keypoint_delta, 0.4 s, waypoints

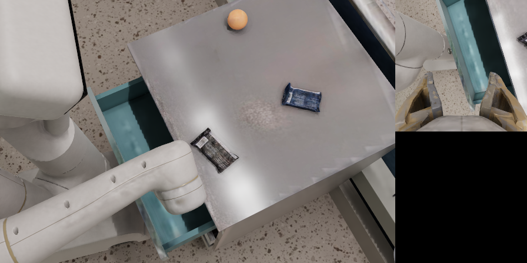R -112 914 252, -29 90 32, 96 26 14, 89. Camera 1003, 0 94 35, 100 0 0

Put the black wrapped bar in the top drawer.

R549484532525532426526501488
